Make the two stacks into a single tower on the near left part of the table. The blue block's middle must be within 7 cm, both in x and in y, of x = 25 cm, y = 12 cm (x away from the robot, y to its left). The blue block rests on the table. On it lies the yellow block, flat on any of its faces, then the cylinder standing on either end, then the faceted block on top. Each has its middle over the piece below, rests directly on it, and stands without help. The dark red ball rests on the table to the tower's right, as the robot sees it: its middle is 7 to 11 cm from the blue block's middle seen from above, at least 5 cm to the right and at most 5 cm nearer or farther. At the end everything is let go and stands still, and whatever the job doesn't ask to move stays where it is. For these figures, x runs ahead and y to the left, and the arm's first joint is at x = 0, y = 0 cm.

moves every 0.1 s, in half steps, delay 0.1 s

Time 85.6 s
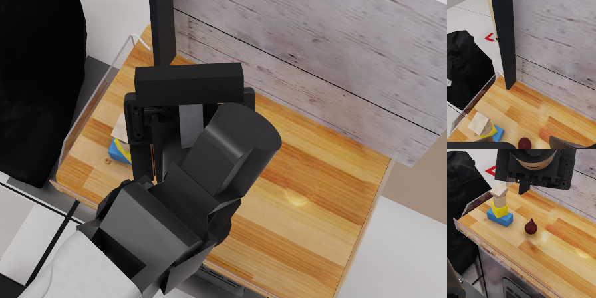C570 R494657310491556582600504508073

R509470506505500495500
R509472506505500497500
R509472506505500497500
R506472508505500497500
R507478506
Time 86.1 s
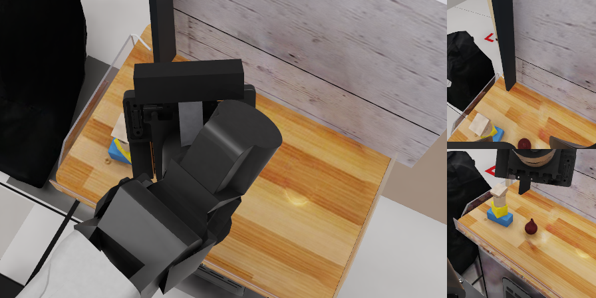C570 R495655311492555583600502508073

R503490503
hold
hold
hold
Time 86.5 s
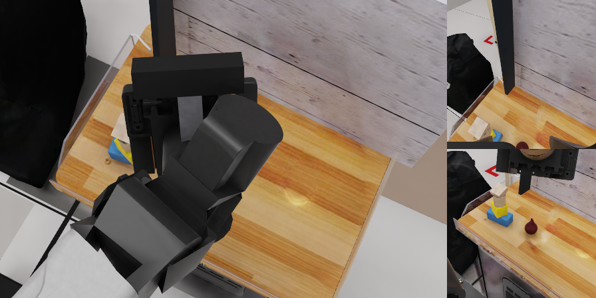C570 R495653311492554584600502508073

hold
hold
hold
hold
